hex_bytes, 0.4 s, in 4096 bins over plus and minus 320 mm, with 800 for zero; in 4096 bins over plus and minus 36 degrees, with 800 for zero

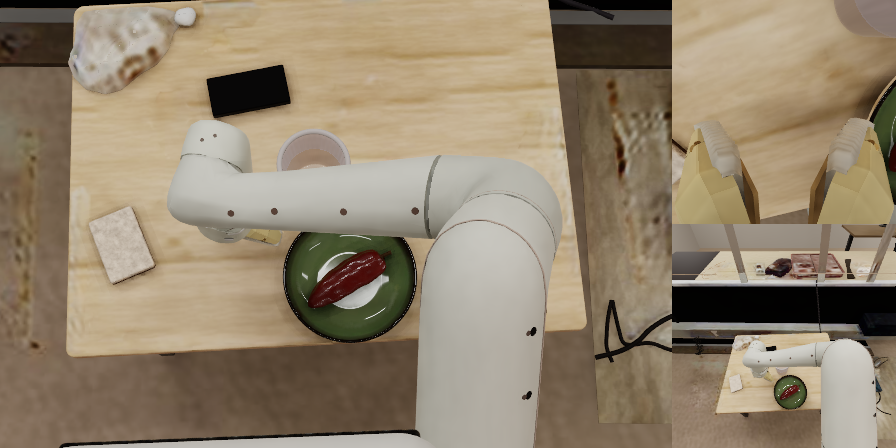R -144 1282 323, -1 100 1, 96 1 -28, 101. Camera 1355, 0 97 25, 100 0 0

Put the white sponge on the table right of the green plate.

7434F885B7DE7E71C450D
